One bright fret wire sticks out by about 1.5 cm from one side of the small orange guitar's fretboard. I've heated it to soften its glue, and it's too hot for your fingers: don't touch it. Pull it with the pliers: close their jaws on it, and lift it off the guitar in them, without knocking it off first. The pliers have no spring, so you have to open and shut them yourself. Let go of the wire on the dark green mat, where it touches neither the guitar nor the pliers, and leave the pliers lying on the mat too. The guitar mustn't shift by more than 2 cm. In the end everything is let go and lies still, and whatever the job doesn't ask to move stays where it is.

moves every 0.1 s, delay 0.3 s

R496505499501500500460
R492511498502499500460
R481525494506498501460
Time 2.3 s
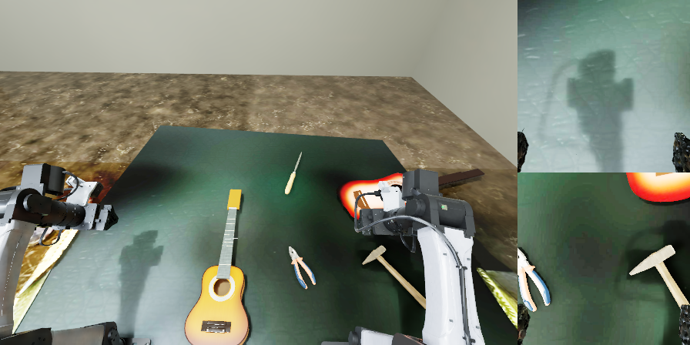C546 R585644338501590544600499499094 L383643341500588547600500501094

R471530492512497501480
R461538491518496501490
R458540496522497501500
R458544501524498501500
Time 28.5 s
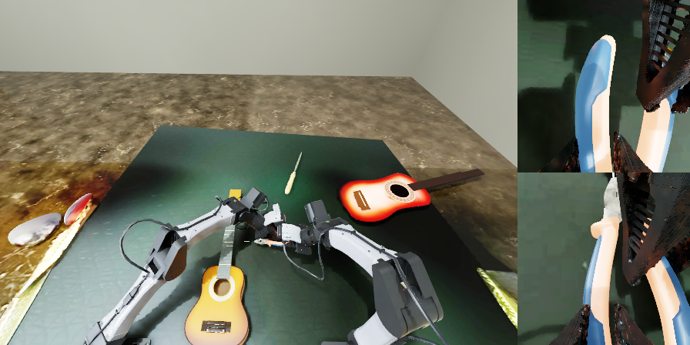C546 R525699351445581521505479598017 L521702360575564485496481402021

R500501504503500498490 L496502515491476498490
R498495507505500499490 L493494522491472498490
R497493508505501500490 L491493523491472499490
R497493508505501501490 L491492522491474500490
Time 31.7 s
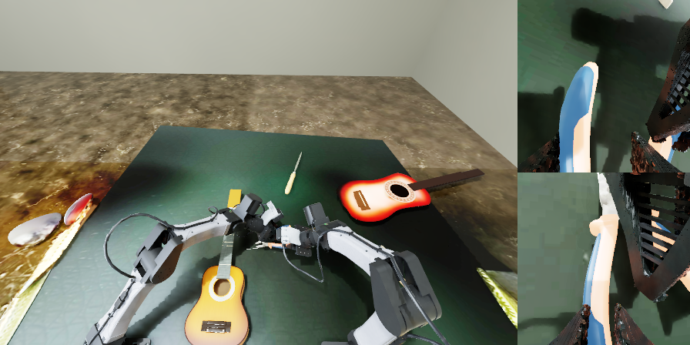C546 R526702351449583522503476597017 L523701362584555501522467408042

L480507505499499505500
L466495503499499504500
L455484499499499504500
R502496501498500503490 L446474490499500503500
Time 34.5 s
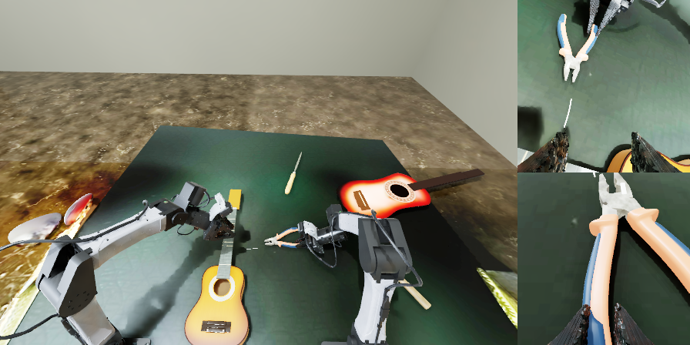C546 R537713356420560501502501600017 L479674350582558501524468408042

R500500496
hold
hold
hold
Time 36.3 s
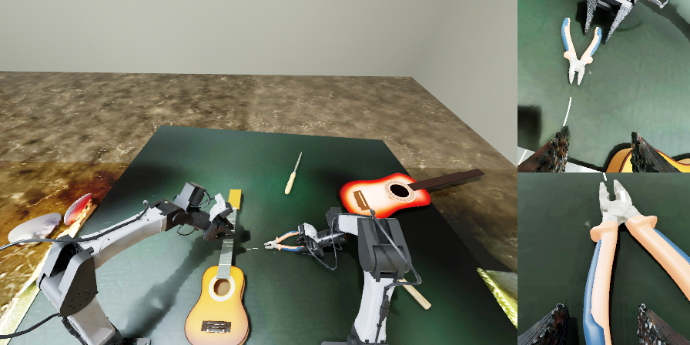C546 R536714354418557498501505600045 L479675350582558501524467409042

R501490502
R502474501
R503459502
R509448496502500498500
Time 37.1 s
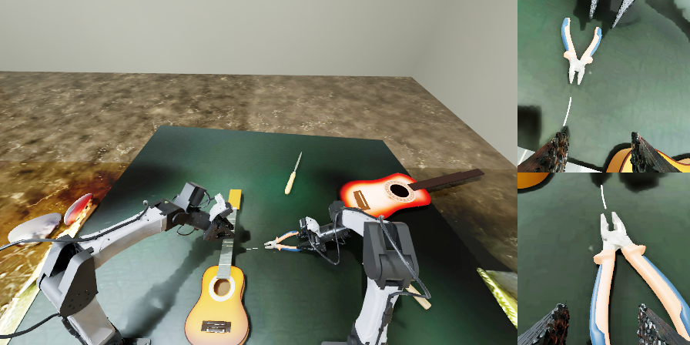C546 R538699353418557500502504600045 L479675350582558501524467409042

R505497491499497498500
R504499496501498497500
R503500500502498497500
R503500501503498497500
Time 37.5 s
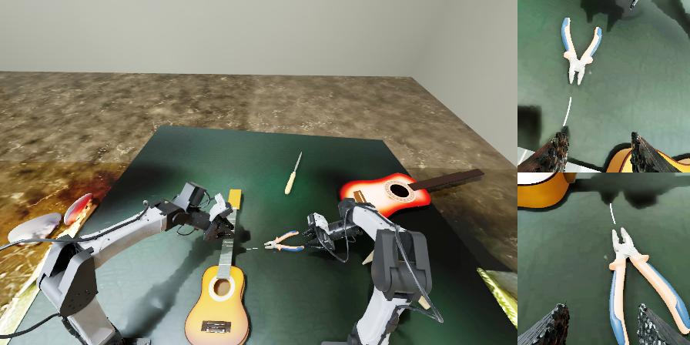C546 R541692349417556499503507600045 L479675350582558501524467409042

R504500501503498497500
R503501501503498497500
R503501501502499498500
R502501500
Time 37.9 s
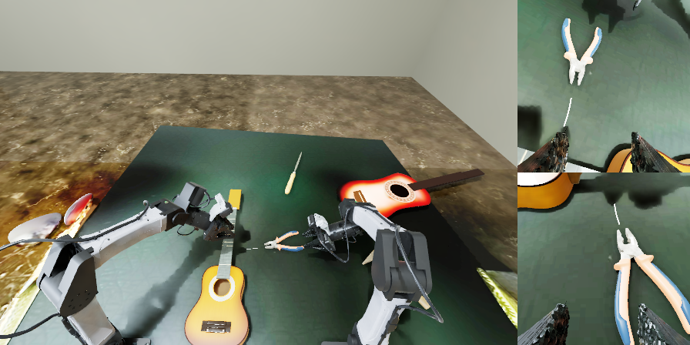C546 R541691349418557498502506600045 L479675350582558501524468409042

hold
hold
hold
hold
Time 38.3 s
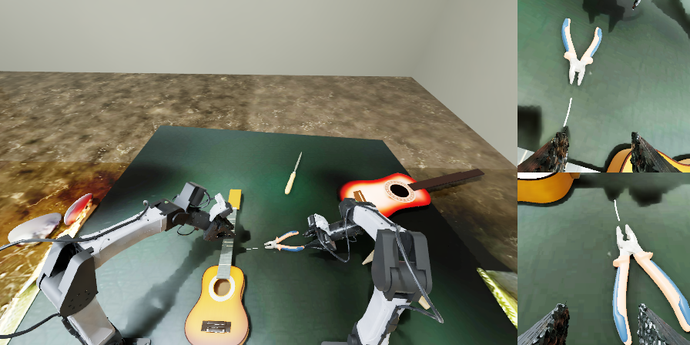C546 R541692349419558498501505600045 L479675350582558501524468409042

hold
hold
hold
hold
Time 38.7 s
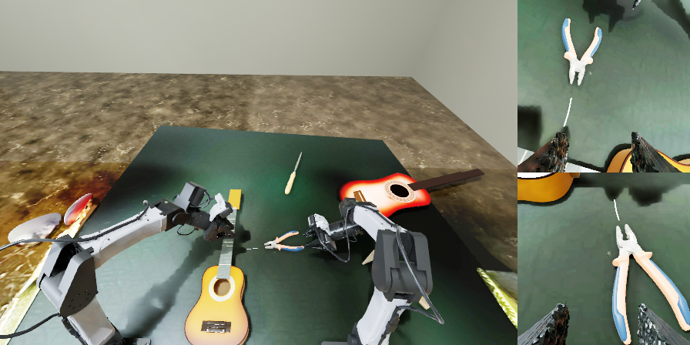C546 R542692349419558498501504600045 L479675350582558501524468409042

hold
hold
hold
hold
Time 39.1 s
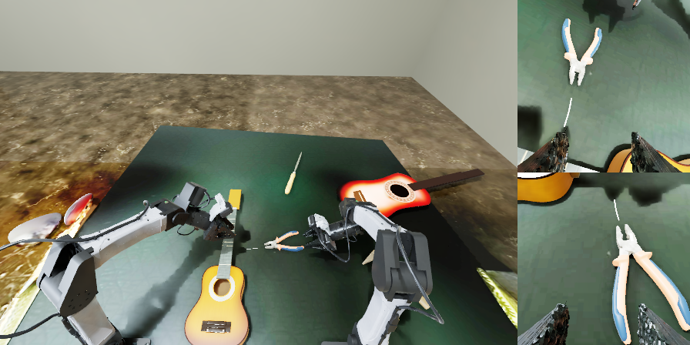C546 R542692349419558498501504600045 L479675350582558501524468408042

hold
hold
hold
hold
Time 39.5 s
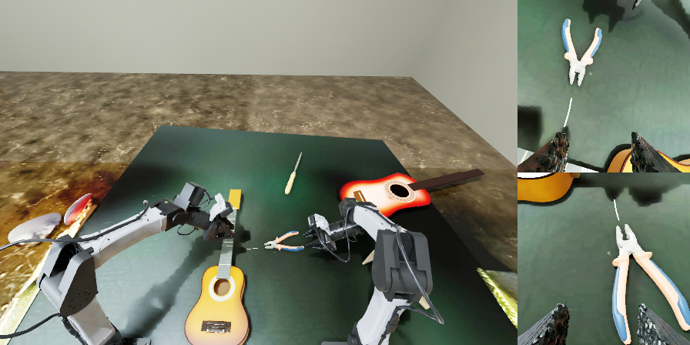C546 R542692349419558498501504600045 L479675350582558501524468408042

done
